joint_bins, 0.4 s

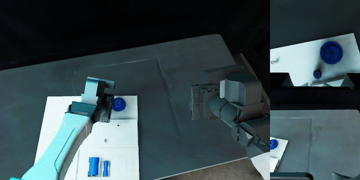R joints -1 73 70 -41 -1 0, 335 -253 218, 72 0 -69, -1 -100 -1, 73. L joints -24 118 90 -33 0 0, 428 66 51, 44 -19 -88, -40 -92 0, 32. Camera 145 9 794, 44 -11 -89, -22 -98 1

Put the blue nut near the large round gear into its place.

128 128 128 128 128 128 252 126 137 133 132 127 127 109
